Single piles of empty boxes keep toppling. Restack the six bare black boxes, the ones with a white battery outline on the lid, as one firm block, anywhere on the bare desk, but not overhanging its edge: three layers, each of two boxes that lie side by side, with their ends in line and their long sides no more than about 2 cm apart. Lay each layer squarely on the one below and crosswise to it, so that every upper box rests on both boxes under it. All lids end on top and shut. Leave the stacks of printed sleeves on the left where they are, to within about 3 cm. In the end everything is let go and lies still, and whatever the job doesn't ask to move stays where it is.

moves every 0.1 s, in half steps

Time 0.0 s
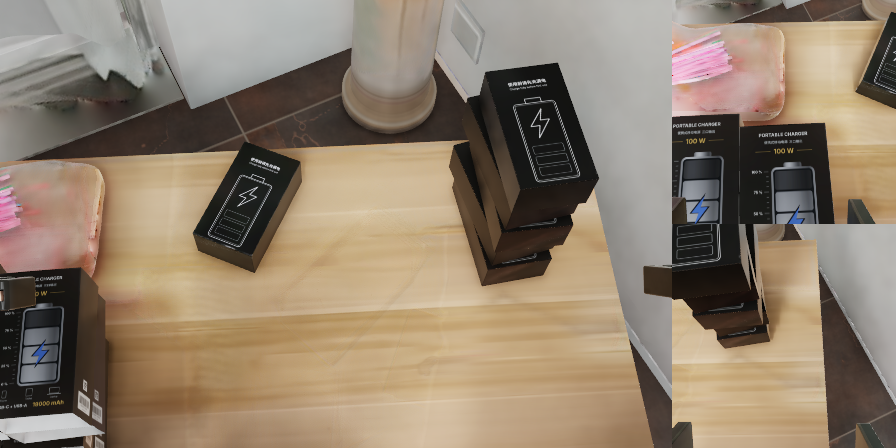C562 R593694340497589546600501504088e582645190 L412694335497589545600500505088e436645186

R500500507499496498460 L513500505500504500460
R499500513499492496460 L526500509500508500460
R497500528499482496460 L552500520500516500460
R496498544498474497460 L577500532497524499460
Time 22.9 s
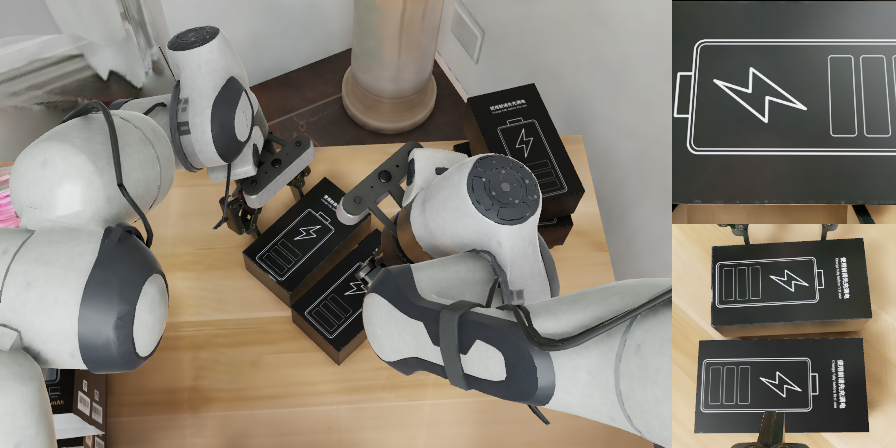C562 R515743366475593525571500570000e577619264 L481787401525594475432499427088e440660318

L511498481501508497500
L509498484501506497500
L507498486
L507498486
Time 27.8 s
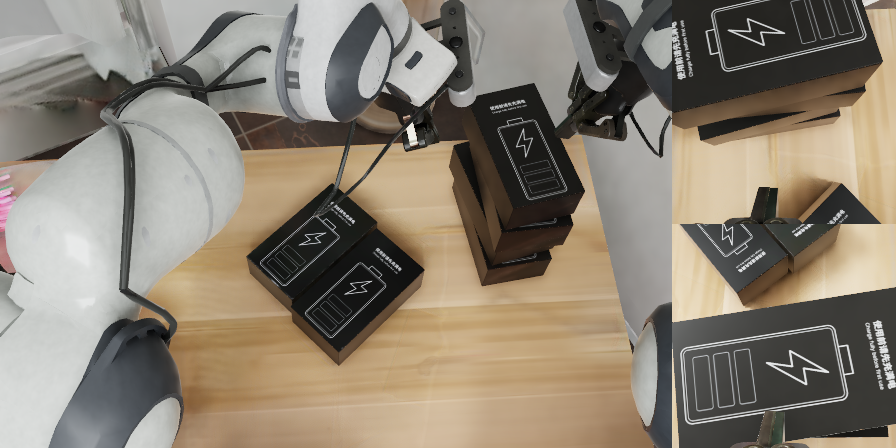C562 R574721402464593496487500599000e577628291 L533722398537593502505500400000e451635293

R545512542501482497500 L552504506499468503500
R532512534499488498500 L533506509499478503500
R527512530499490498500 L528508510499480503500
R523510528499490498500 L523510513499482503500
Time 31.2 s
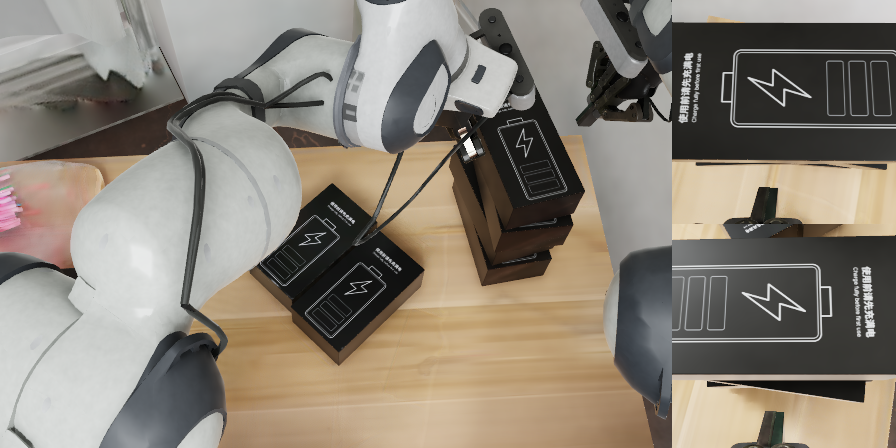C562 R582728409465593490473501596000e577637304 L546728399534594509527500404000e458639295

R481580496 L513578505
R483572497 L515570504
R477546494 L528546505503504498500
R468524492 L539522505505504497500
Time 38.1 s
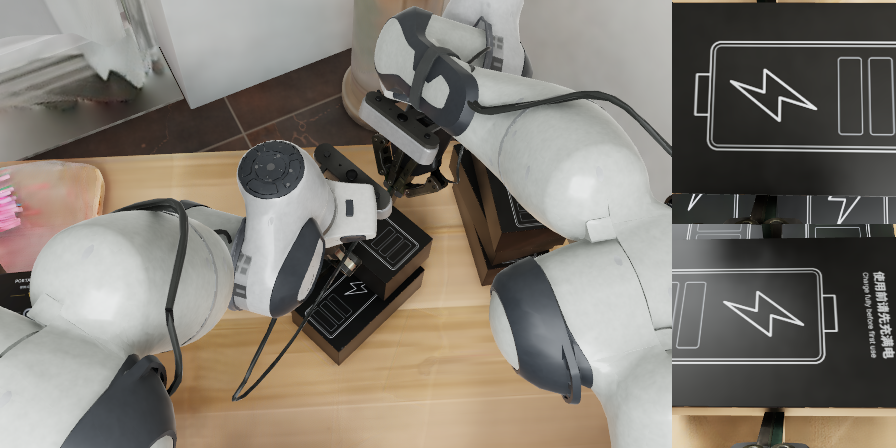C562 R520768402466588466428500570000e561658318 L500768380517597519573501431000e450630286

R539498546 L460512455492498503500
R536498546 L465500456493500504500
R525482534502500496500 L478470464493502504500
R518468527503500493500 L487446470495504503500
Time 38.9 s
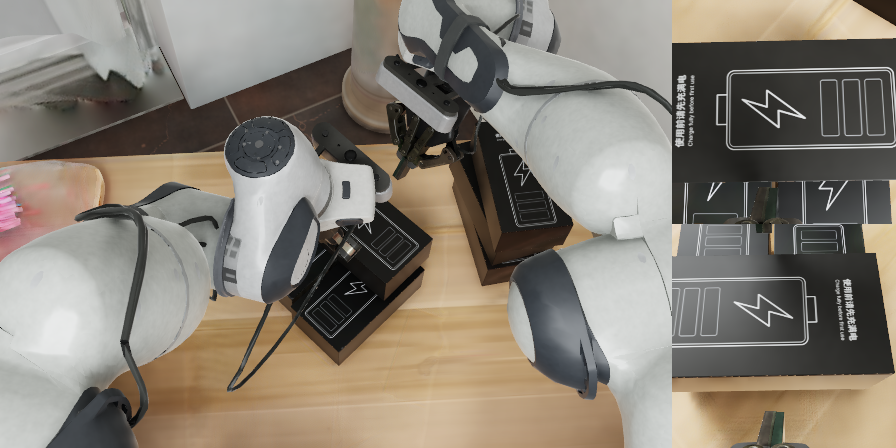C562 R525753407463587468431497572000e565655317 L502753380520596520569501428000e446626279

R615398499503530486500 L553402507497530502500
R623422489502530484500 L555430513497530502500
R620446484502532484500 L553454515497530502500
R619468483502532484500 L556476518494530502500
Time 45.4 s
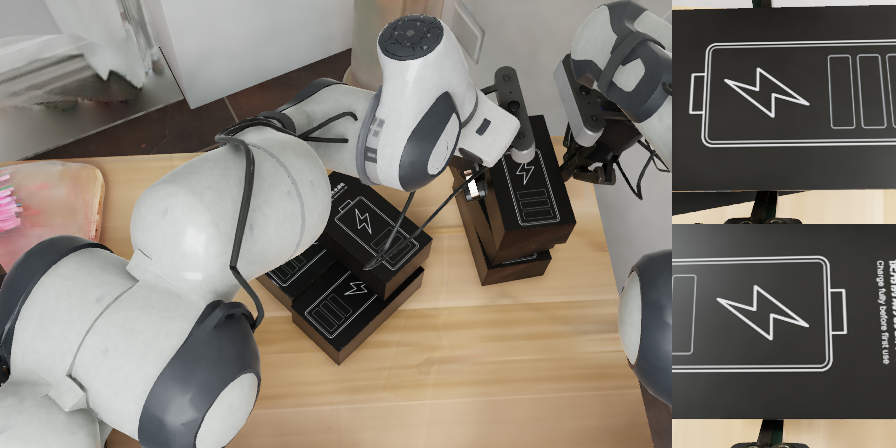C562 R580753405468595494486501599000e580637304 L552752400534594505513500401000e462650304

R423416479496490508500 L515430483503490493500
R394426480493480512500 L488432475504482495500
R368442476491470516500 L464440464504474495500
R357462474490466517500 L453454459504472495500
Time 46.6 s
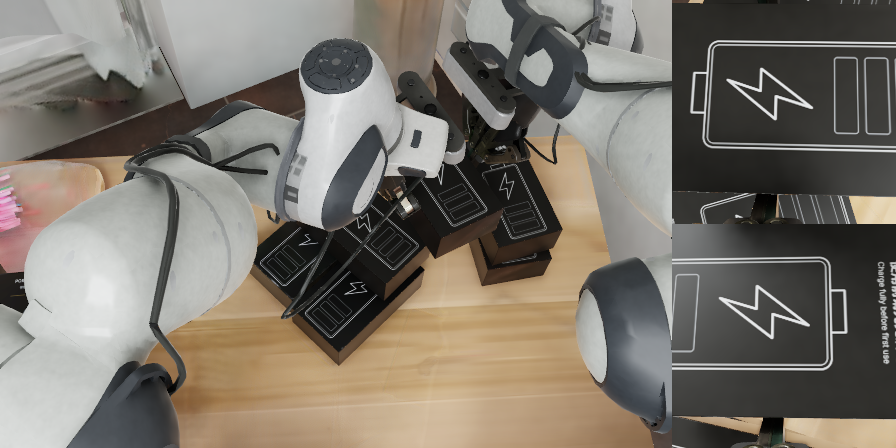C562 R545746404469593479449502586000e572640306 L520743388522597514552501414000e451630285

R355492460485460517500 L452486479509470496500
R354494459485460517500 L450488483509470496500
R361496459484462516500 L455490487509472496500
R380494458484466516500 L468490492510478493500
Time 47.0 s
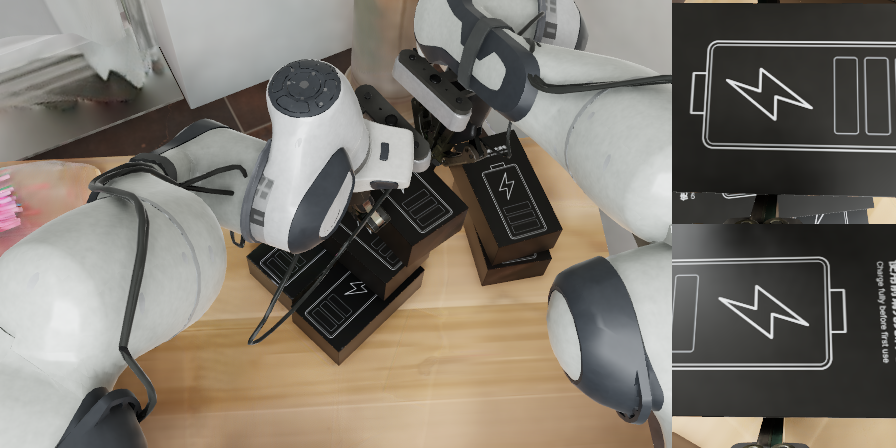C562 R530748403471592473437503578000e568645310 L509745384517597516564501423000e448626279

R393498459485470513500 L480494499510480493500
R407498459485474513500 L489498505513484494500
R417498460485478513500 L498498508513488494500
R430496461487482513500 L507500514513492494500
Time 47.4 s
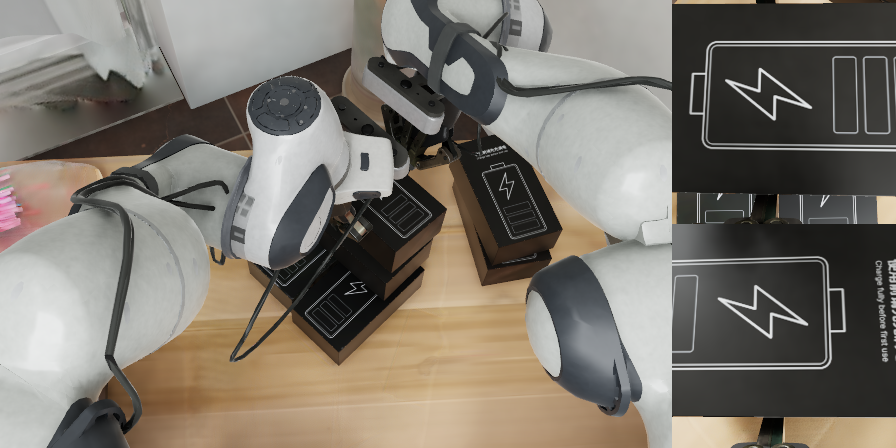C562 R523750402472591469431503572000e566649313 L503747381515597517570501429000e446625277

R438496462487486513500 L515502519510494493500
R445490462487488513500 L522496521510496493500
R456486467489490512500 L521494520510498493500
R463482470489494512500 L518496519510500493500
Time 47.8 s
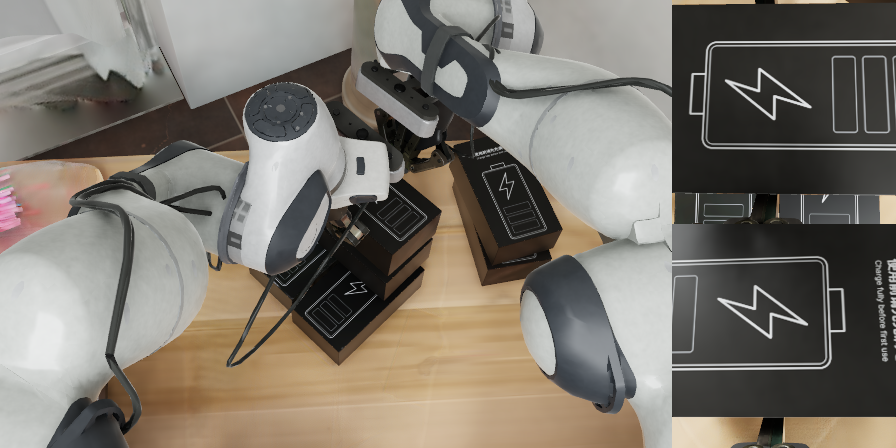C562 R521752402472591468429503571000e565650314 L502748381515598517571501430000e446625277

R469482472492496513500 L514498517508500494500
R474482476492496513500 L512500514507500493500
R481482479493498514500 L508502512506502494500
R481482479493498514500 L508502512506502494500
R478482479493498514500 L508500512506502494500
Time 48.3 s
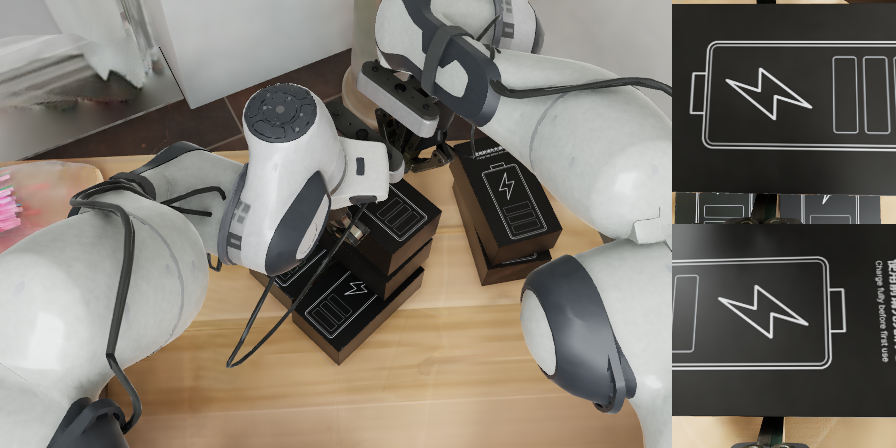C562 R522752402472591468429503571000e565650314 L502748381515597517571501430000e446625277

R478482479493498514500 L507500510506502494500
R478482479493498514500 L507500510506502494500
R478482479493498514500 L507500510506502494500
R478482479493498514500 L507502510504502495500
R477484477493498514500 L507500510504500495500
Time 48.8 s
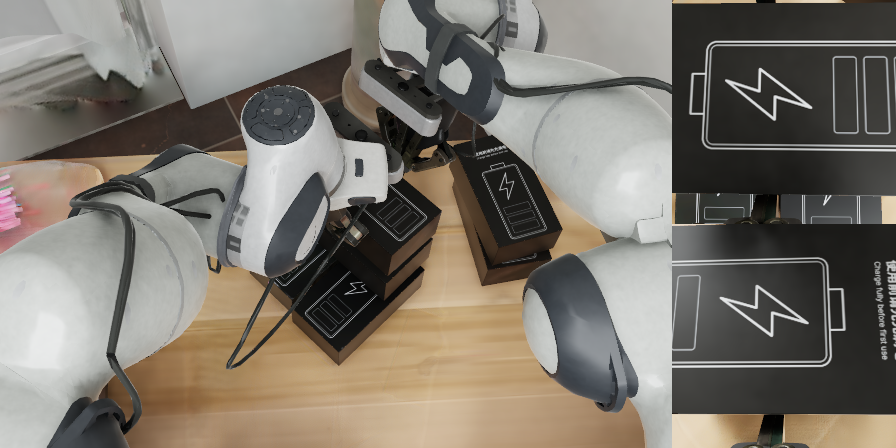C562 R521751402470590468429502571000e566650314 L502749381515597517571501430000e446625277

R477484477493498512500 L507498510
R480486477494498509500 L508498509
R480488477494498506500 L510496510
R480488477496498505500 L510496510
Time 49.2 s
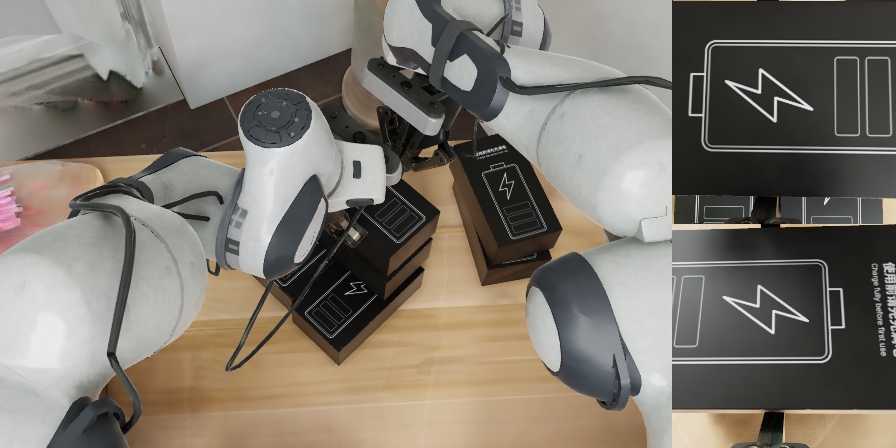C562 R521751402468589468429501571000e566650314 L501749381516597518571501430000e446625277

R481488479495498503500 L510494510
R481488479495498503500 L511494512
R483488478495498503500 L511494512
R483488478495498503500 L512492511
R483488478495498503500 L512492511
R483490478495498503500 L512492511
R483488478495498503500 L512492511
R483488478495498503500 L512492511
R483488478495498503500 L512492511
R472490473492494506500 L516488513506502494500
R460492466488492508500 L523484516507502493500
R459496468488494508500 L522492519506502491500
R458502470488496511500 L525500522506502491500
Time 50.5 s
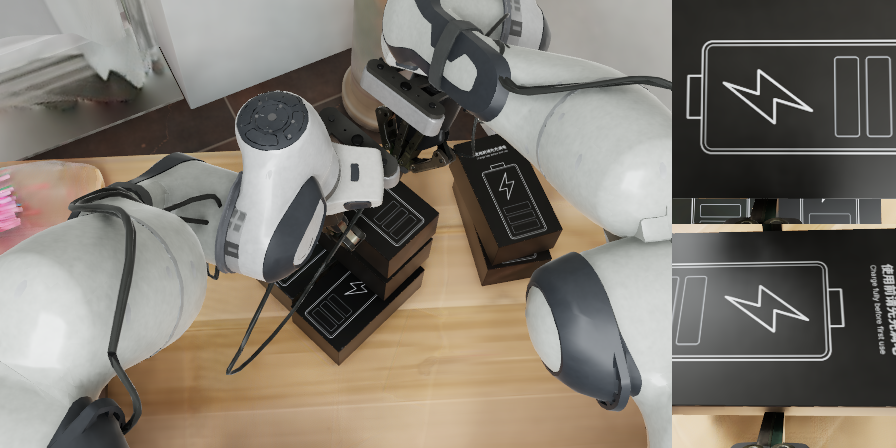C562 R521751401468589467429501570000e566650314 L501750380517597517571500430000e446625277

R460510474490496510500 L523504523507502493500
R465518477492498510500 L523510523507500493500
R473520482494498509500 L518512519506500494500
R479518487496500508500 L512510514504500495500
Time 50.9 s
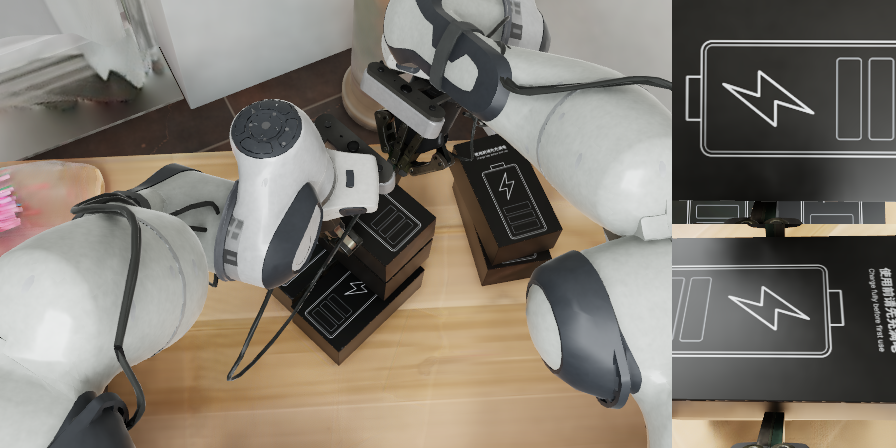C562 R520752401467588466429500570000e567651315 L500753380518597517571499429000e446625278

R503514508499500506500 L491508494502500499500
R525508529502502503500 L472510473498500501500
R538508542 L458514459
R540504545504502499500 L460506455495500503500
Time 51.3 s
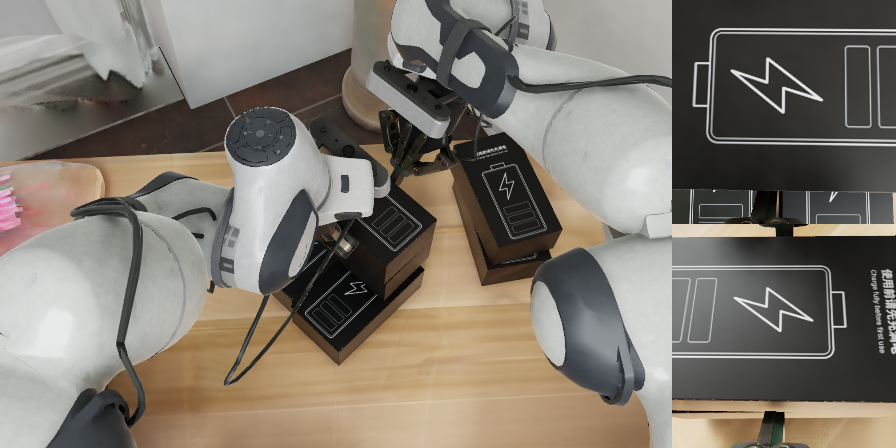C562 R522752401465587465429500571000e568651315 L499755379517597518571500430000e446625278

R537502547505502497500 L465494456495500503500
R529488539506506494500 L476468465495506503500
R523476530507510493500 L479448473495510503500
R525468519508522490500 L474440479495522503500
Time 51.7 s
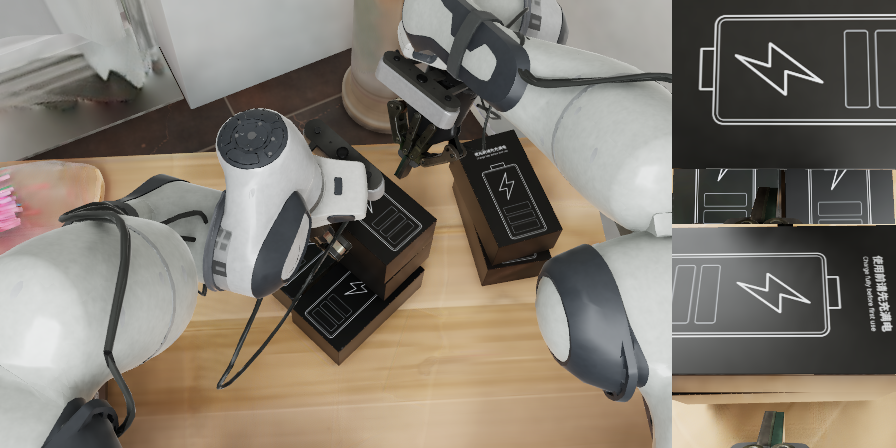C562 R524750404464587467431499572000e569651315 L497752378518597518569501428000e445624276

R533458509507534488500 L468440485493532504500
R539458498508544487500 L464446497493542504500
R545462484510552486500 L466454504492546503500
R547472473509556484500 L471464510492550503500
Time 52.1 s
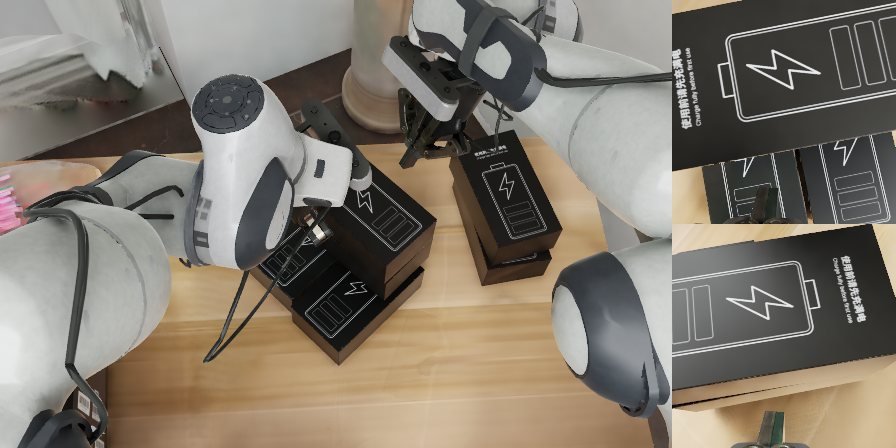C562 R526744404462589475445501583000e570644310 L493744381519597515553503415000e442623274

R547478463509558484500 L473472513492552503500
R546482461509558484500 L474480515492552503500
R546486461509558484500 L475488520492552503500
R545488460509558484500 L477496523491552504500
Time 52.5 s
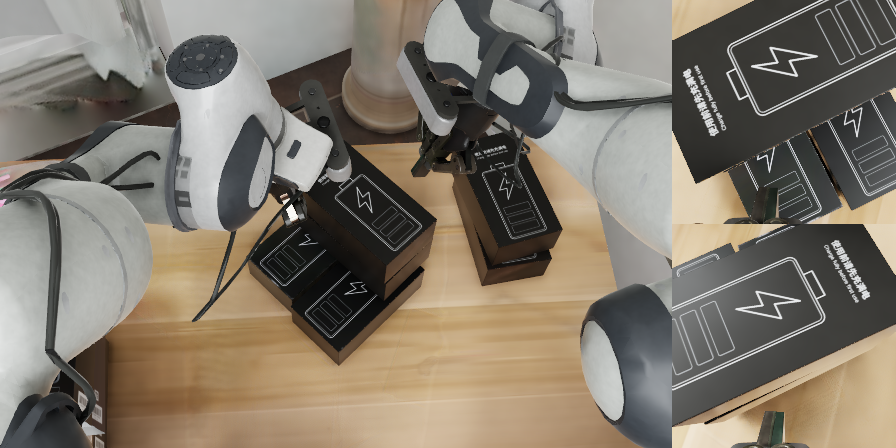C562 R529741398463592486469502595000e572634299 L489740385521597510529504404000e441623276

R545488460509558484500 L479500526491552504500
R542490459509558484500 L482502531491552504500
R541490460506558484500 L486502533491552504500
R539492457506558484500 L487504535491552504500
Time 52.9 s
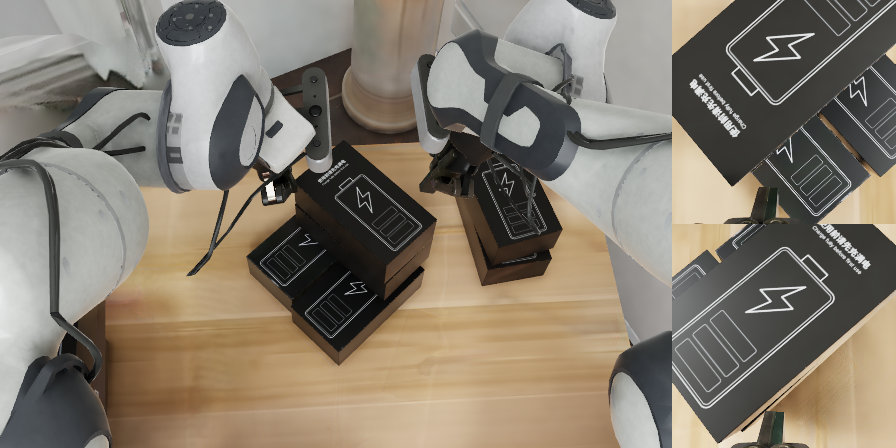C562 R531741391465594495496503600000e573627288 L486739391521598504503504400000e441626281

R539492457507556481500 L490504536492552506500
R539492457505554479500 L492504539492552506500
R534492458505554479500 L494506541493554507500
R529490457505554482500 L495506542493554507500
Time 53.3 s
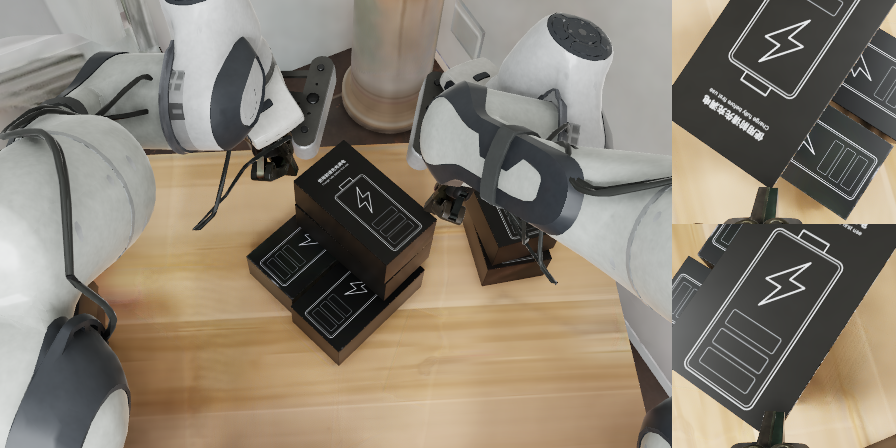C562 R533741383472596502524505597000e574623279 L486739398520598499477504403000e442630289

R525488459505554482500 L495506542494554509500
R520488458505554482500 L496506544494554509500
R516488463504550485500 L499504542494550509500
R513486477507538488500 L497504531493538507500
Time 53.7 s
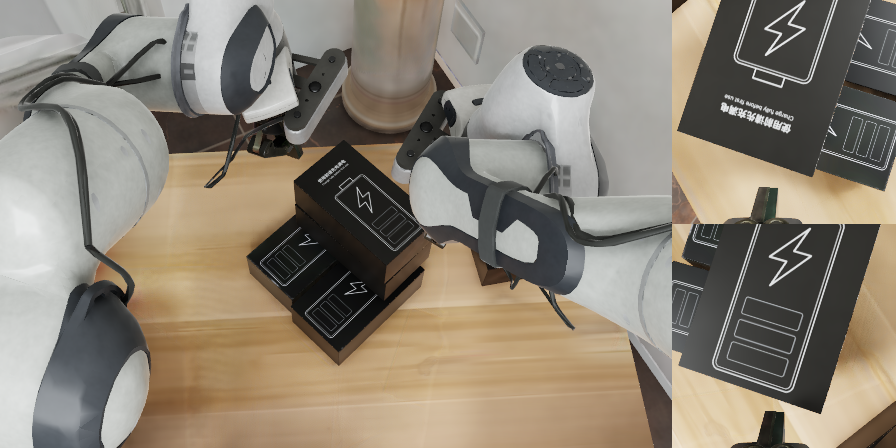C562 R533741375480598505548505588000e576620271 L488739405518598495453504412000e443636297

R510486483508532490500 L497502524493532507500
R509488489508528490500 L495502521493530507500
R507488493508528490500 L494500516494528509500
R509488499507520493500 L491500508494520506500
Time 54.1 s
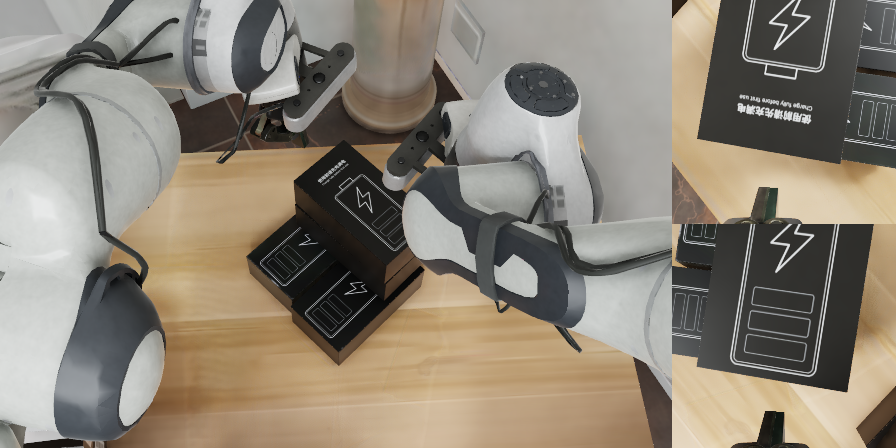C562 R532741371484599506560505580000e577619268 L490740409516598493441504420000e445640302

R507486503508518494500 L490500507494518506500
R508486504508516494500 L489502505493518507500
R508486502510518493500 L488500503493518507500
R506486501509516492500 L491500504493518507500
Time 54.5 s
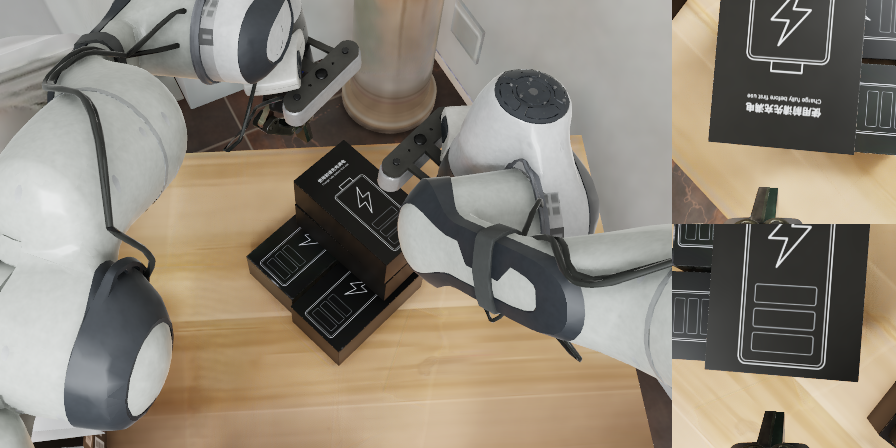C562 R531741369486599506566505575000e577619267 L491740411515599492434504425000e445643304

R506486501508516494500 L491502504494516506500
R506486506508510494500 L487502499494512506500
R510486510509506496500 L484500494493508507500
R512486514509504496500 L482500491493504507500
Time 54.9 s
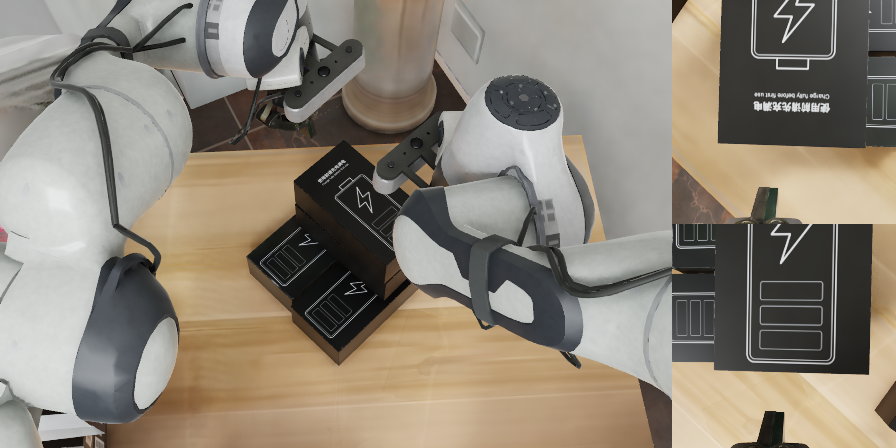C562 R530741368487599506569504572000e577619266 L492740413515599492431505428000e446645306

R513486515509504496500 L481498489493504507500
R513486515509502496500 L481498489493502507500
R513486515509502496500 L484500491493502504500
R512488514509502496500 L489500495
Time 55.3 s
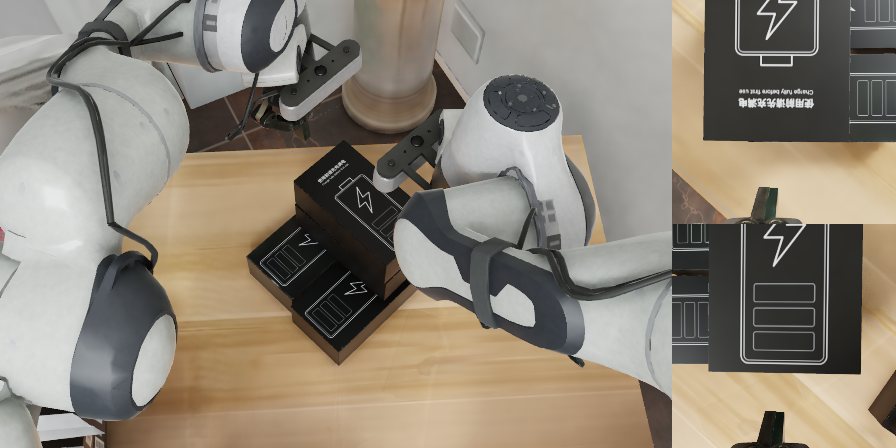C562 R531740369489599509570502571000e578619265 L490740412512599489430501429000e445645306

R508492509506502498500 L496502498
R505496504
hold
hold
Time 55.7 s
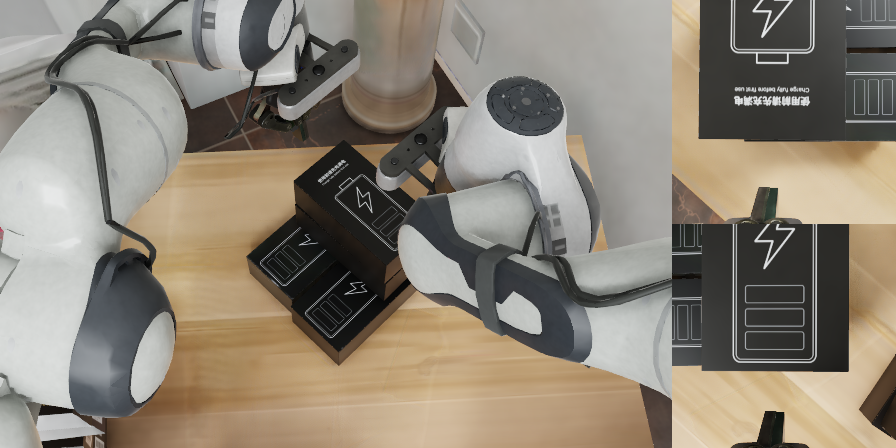C562 R532739369489599511571500571000e578619264 L490740412512599488429500429000e445646307

hold
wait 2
R496520505 L504516499
R493536507501502502500 L512534499503502501500
R489560512 L515556494
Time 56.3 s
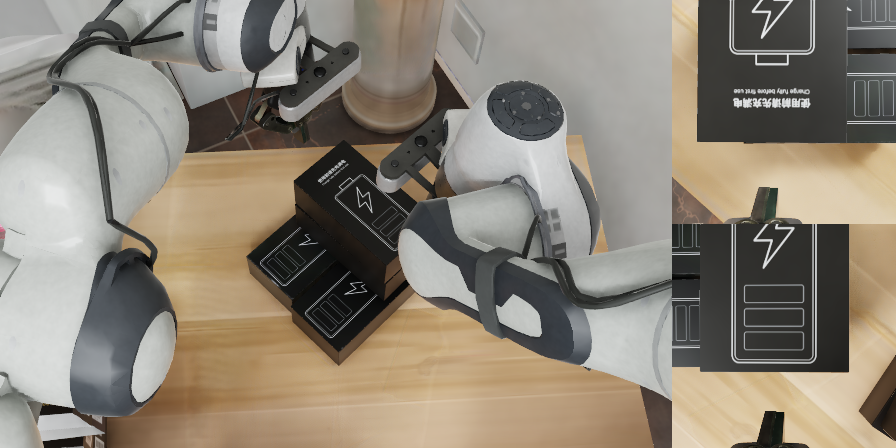C562 R532740369489599512571499571000e578619265 L490742412512599488429500430000e445647308

R486580515 L519574492
R484582516 L515574490
R482576517 L511564488
R475552524 L514540481
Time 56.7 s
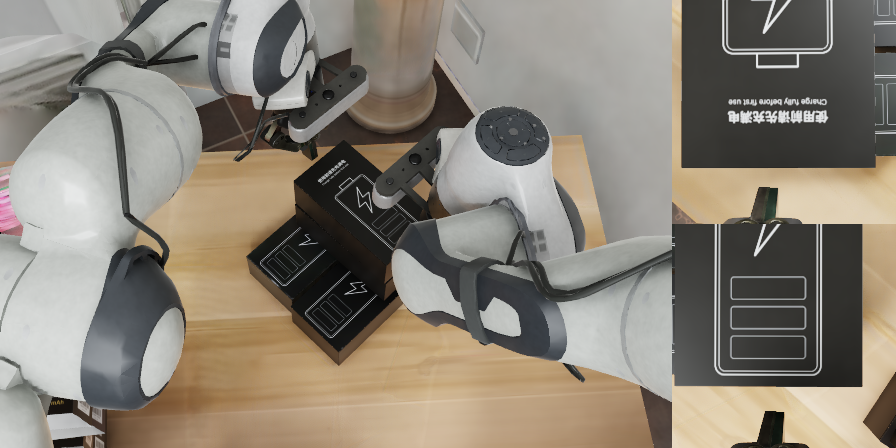C562 R532750370490599513571498571000e575620270 L493752411512599488428500430000e446649309

R466528532 L521518474
R458508538499502506500 L528506469500500500500
R450498544502502506500 L530500465
R449496542502502506500 L529498464498500501500
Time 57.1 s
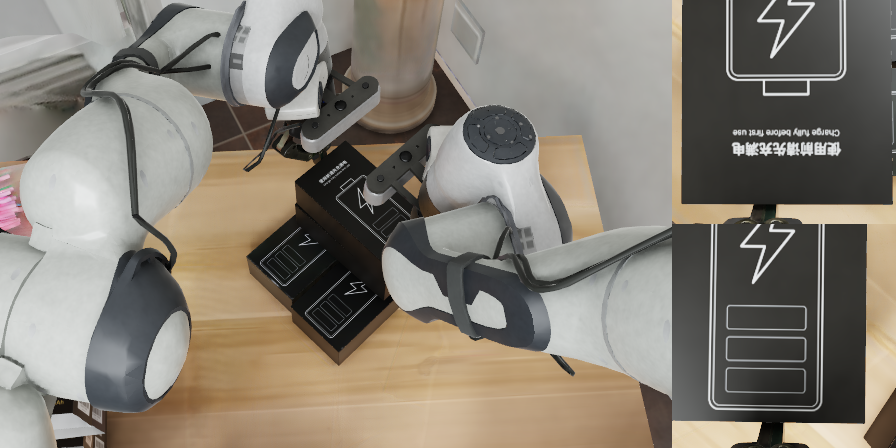C562 R529751373490599514570497571000e574621272 L496754409512599488428500431000e447649309

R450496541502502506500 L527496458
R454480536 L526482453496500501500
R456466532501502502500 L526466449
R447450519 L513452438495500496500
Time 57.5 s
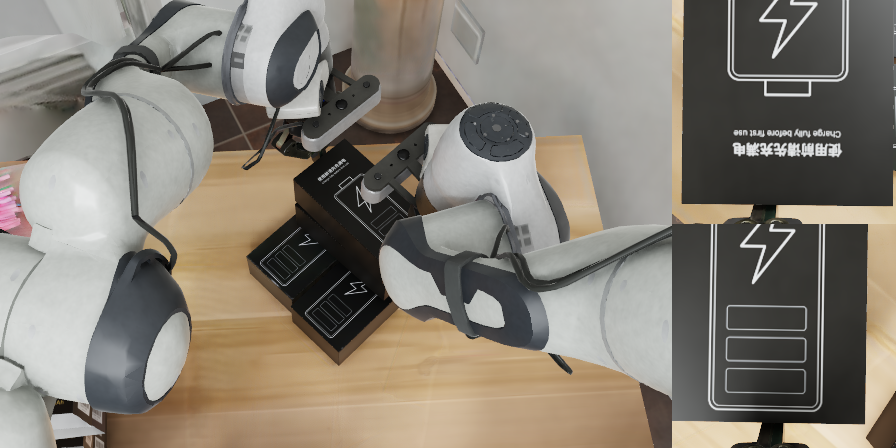C562 R528750373490599513571498570000e574621272 L496752409510599489428500431000e447648308

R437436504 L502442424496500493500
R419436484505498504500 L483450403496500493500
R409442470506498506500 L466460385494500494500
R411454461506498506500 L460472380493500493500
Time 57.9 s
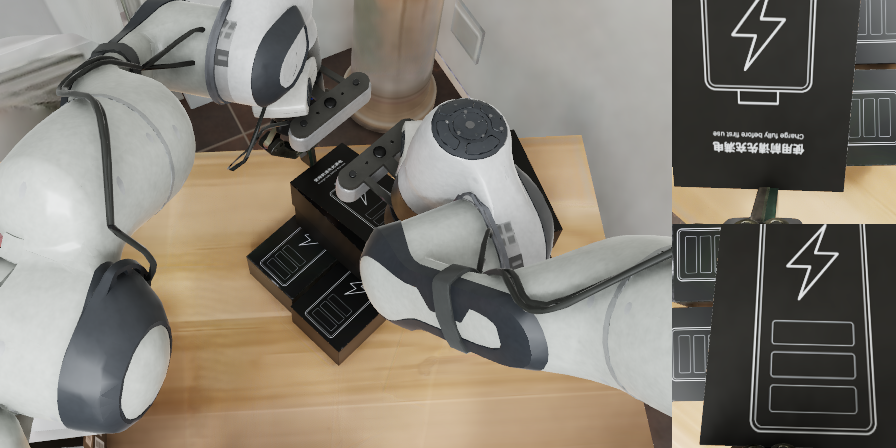C562 R519743369490598514571497570000e574620268 L491745404510599489428499430000e445641303

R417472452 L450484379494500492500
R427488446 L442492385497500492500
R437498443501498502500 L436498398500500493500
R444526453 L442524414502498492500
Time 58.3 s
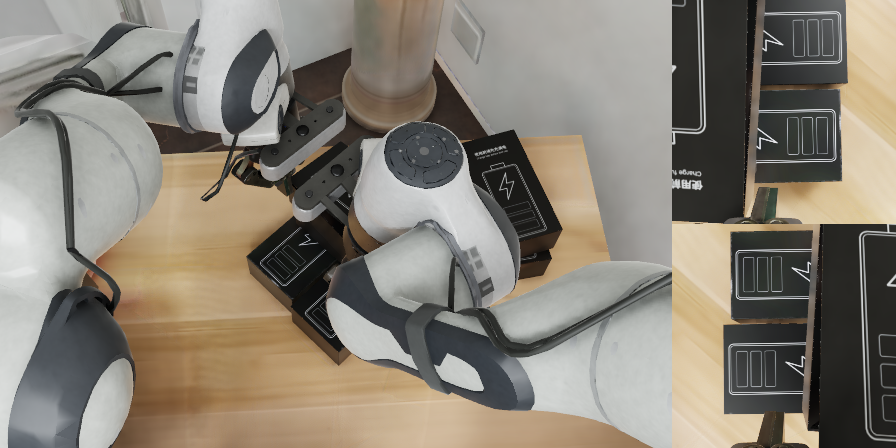C562 R507740361488598516571497571000e574619265 L483744391510599486428497430000e441633294

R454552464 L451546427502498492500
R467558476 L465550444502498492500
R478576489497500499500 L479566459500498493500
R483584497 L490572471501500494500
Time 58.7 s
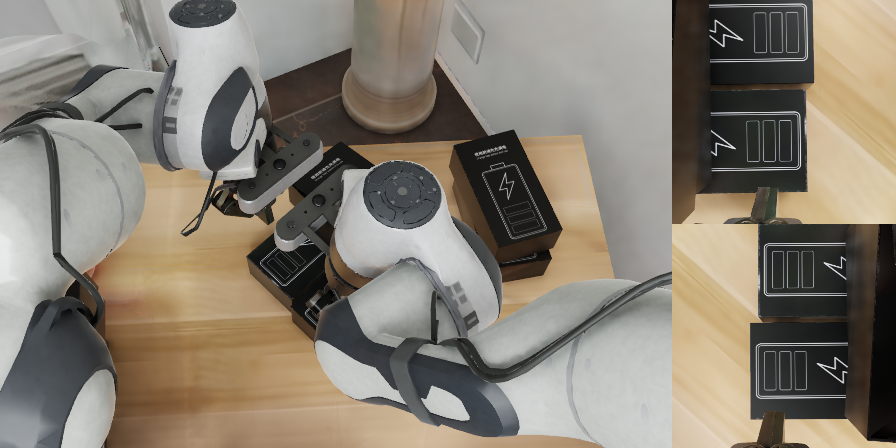C562 R503747356487598517570497571000e572620266 L478752385510598485429497430000e439631291

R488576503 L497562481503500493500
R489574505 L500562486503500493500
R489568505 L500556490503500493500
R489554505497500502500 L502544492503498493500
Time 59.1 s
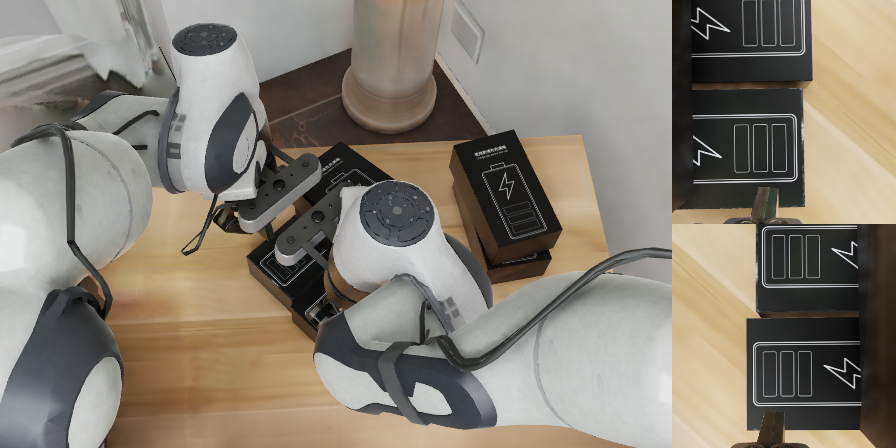C562 R503756356487598516570497571000e568621271 L477761384511598486428497430000e440633294

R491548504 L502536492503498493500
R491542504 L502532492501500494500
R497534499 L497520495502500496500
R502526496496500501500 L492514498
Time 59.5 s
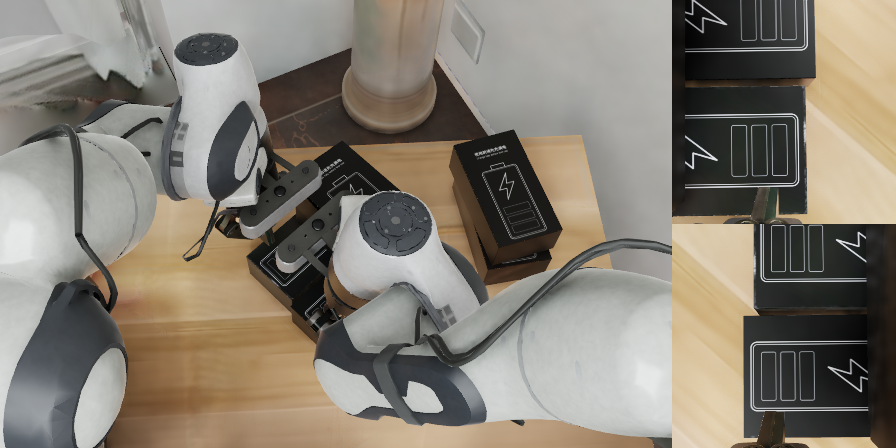C562 R503760356488598516570498571000e566622274 L477764384511598485429497430000e440634295

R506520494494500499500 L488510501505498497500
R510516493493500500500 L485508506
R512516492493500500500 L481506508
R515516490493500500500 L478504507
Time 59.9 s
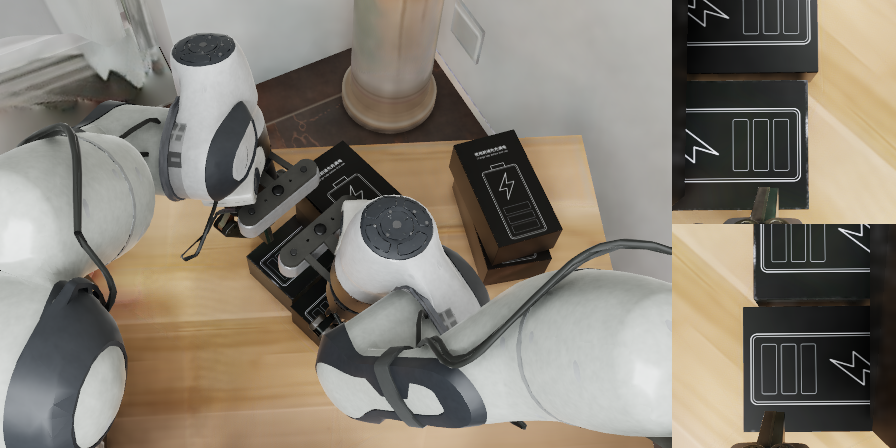C562 R504762355488598515570498571000e566622274 L477764385511598486429498429000e439634296

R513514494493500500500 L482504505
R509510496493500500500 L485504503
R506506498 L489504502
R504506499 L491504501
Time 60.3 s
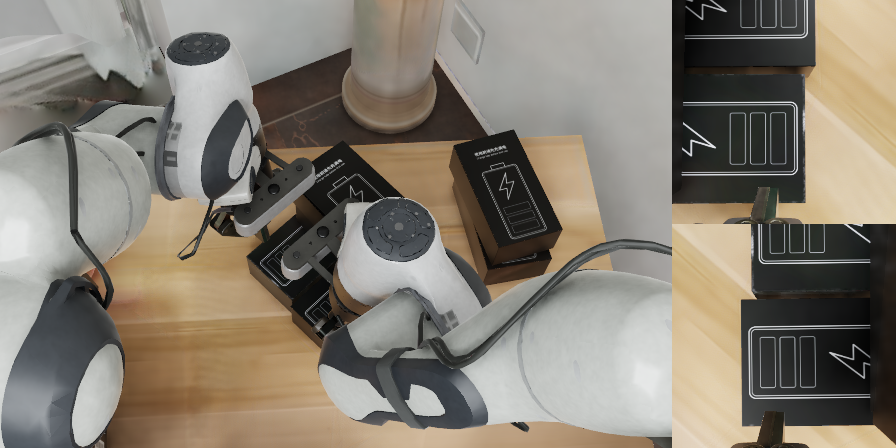C562 R505762354489598514571498571000e566622274 L476764385511598486429498429000e439634296

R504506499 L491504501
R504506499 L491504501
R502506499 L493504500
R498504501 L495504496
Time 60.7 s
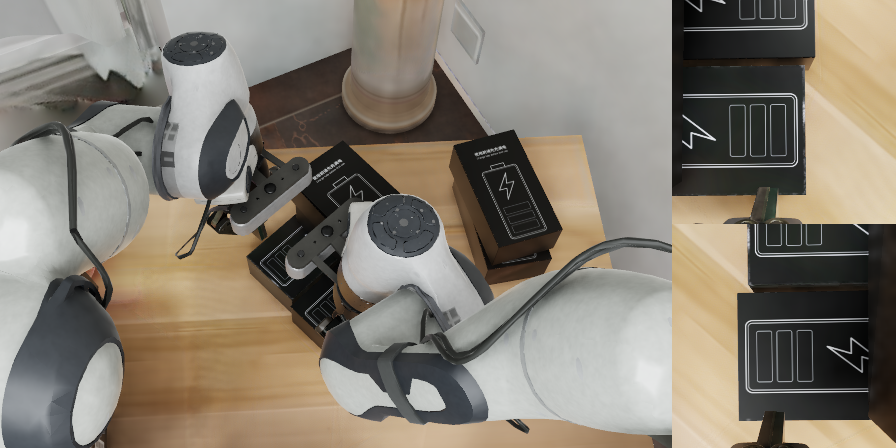C562 R506763354489599513571499571000e567622274 L474764386511599488429499430000e439634296

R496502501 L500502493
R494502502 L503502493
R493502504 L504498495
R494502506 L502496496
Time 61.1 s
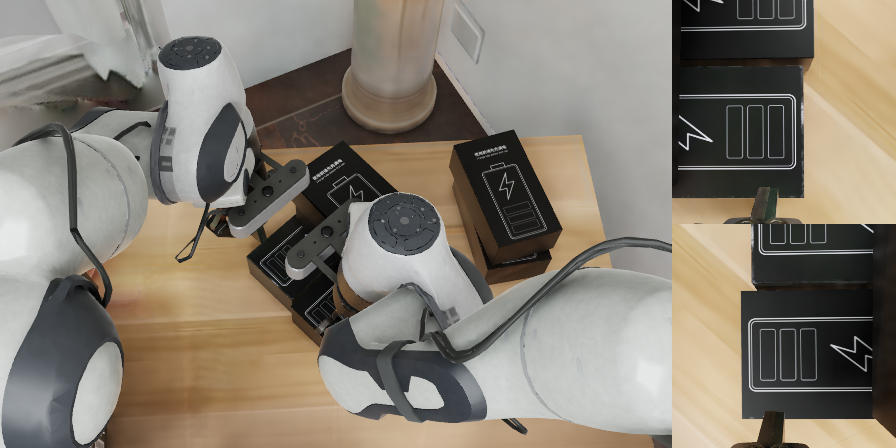C562 R506763354488599512570500571000e567623274 L474765385512598488429500429000e439634296

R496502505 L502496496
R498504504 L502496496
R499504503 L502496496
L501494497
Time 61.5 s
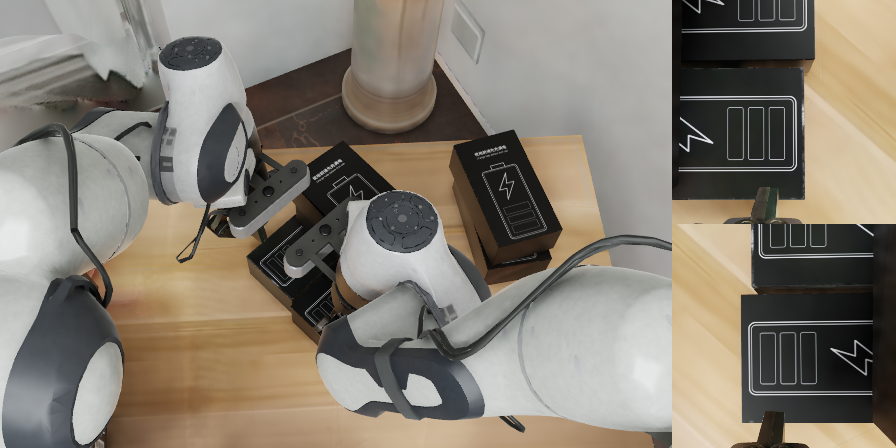C562 R505763354488599512570500571000e566623275 L475765385512598488429500429000e439634296

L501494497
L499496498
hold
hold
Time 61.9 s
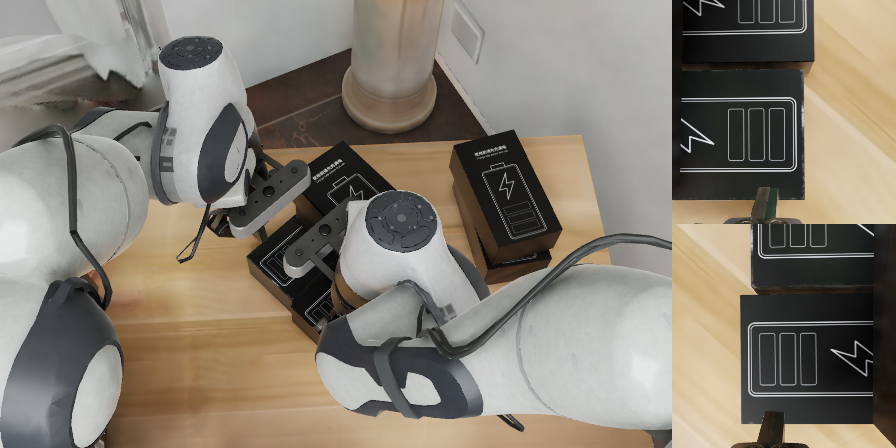C562 R505763354488599512571500571000e566623275 L475765385512598488429500430000e439634295

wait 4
R500486500 L500488500
R500474500 L500476500501498502500
R502450499 L500452500
R502426496 L499430498
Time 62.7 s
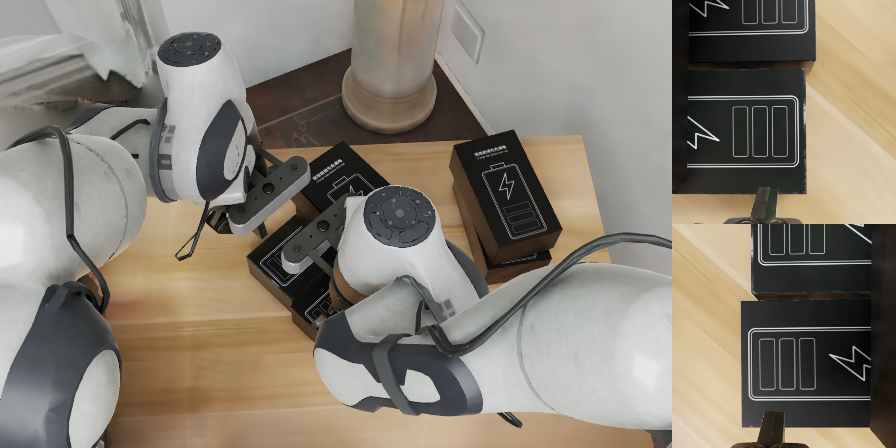C562 R505761355488599511570500571000e567622274 L475762386512599489429501430000e439633293

R507392496 L499402496
R510368493 L499380498
R532366500503502501500 L513378523498500501500
R550374510503506501500 L525386548498502501500
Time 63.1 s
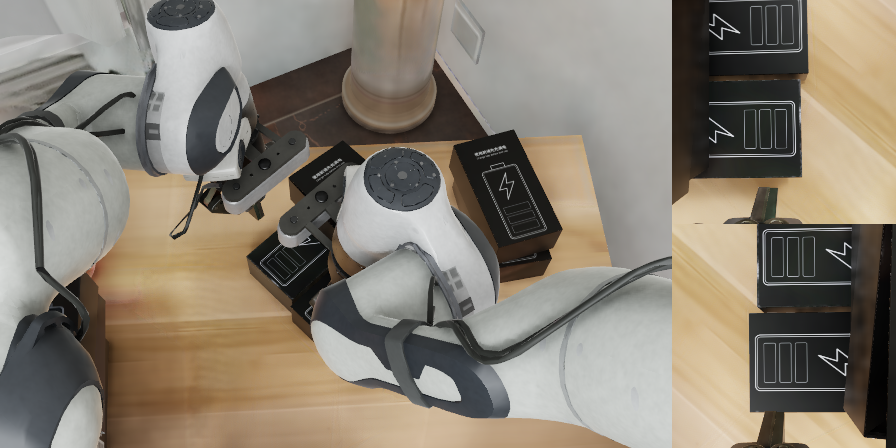C562 R505745357488599512571500571000e572620266 L475745386512599490428501430000e438629287

R570416518500508500500 L538426574498504501500
R579452524499510498500 L547464591497506502500
R572482524499508498500 L546496592497506502500
R565498524499508498500 L542518595495504503500
